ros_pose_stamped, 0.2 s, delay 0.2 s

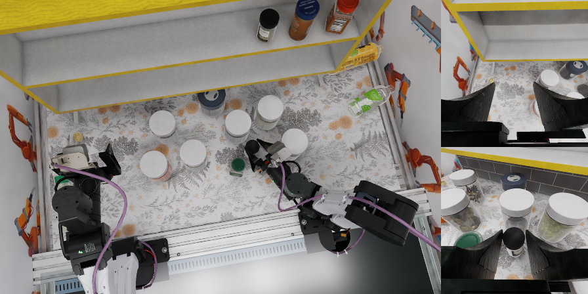R 251 -102 101, 89 45 -6, 44 -90 -3, 44. L 274 315 287, 97 -2 -22, -2 -100 0, 77. Camera 36 42 1130, 22 -4 -98, -18 -98 0
right_pose: {position: {x: 0.2512, y: -0.1016, z: 0.1012}, orientation: {x: -0.710, y: -0.155, z: -0.666, w: 0.168}}
right_gripper: {position: 0.0438}
left_pose: {position: {x: 0.2737, y: 0.3151, z: 0.2874}, orientation: {x: 0.782, y: -0.006, z: 0.623, w: 0.006}}
left_gripper: {position: 0.0766}

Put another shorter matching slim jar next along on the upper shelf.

right_pose: {position: {x: 0.2494, y: -0.1047, z: 0.1018}, orientation: {x: -0.736, y: -0.176, z: -0.636, w: 0.149}}
right_gripper: {position: 0.0552}
left_pose: {position: {x: 0.2738, y: 0.3150, z: 0.2871}, orientation: {x: 0.782, y: -0.006, z: 0.623, w: 0.006}}
left_gripper: {position: 0.0761}
